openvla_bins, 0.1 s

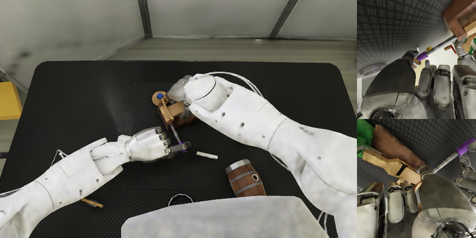R 2 -33 827, 2 43 90, 43 81 -40, 39, tips -43 -74 200, -40 -119 200, -18 -77 99, 1 -78 93, 19 -85 82. L 5 87 765, 67 -2 74, 60 -57 -57, 33, tips -48 77 197, -47 119 198, -21 74 101, -1 77 95, 18 83 84. Camera 786, 0 -42 -91

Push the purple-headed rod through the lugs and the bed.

128 128 128 128 128 128 0 128 128 128 128 128 128 128 128 128 128 128 128 128 128 128 129 128 129 128 128 128 86 128 128 128 128 128 128 128 128 128 128 128 128 128 128 128
